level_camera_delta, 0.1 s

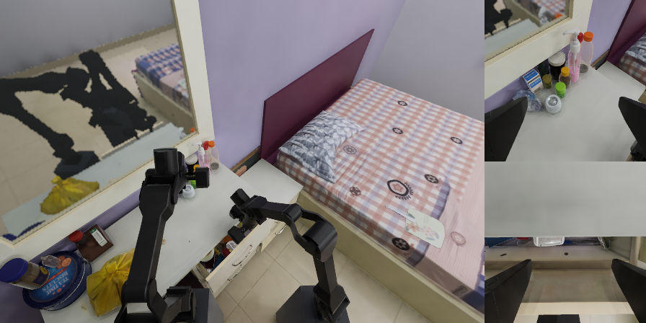R 14 912 398, -15 98 14, 69 1 72, 75. L -197 596 450, -3 64 77, 100 0 4, 86. Camera 885, 0 77 64, 100 0 0

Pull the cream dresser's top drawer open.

R502509497500500500511 L500500500500500500500
